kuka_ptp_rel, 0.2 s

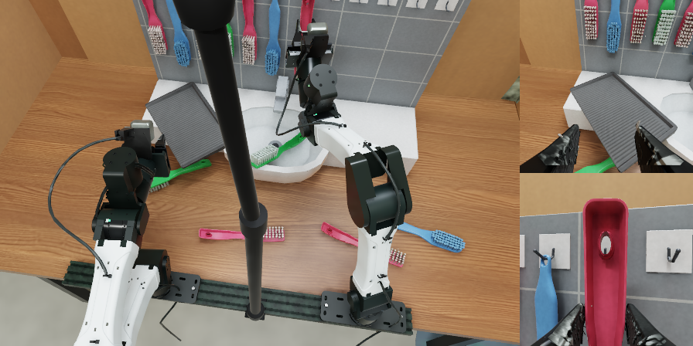R joints 26 113 82 54 13 -6, 542 -39 400, 91 18 38, 19 -98 1, 26. L joints 6 28 34 -21 0 -1, 257 276 284, 96 10 -25, 10 -99 1, 45. Camera -210 -34 981, 51 7 -86, 13 -99 0

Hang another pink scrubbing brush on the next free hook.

R: PTP_REL {A1 -0.02, A2 0.16, A3 0.00, A4 0.09, A5 -0.05, A6 0.02}
R: GRIP(21.1)
L: GRIP(45.5)
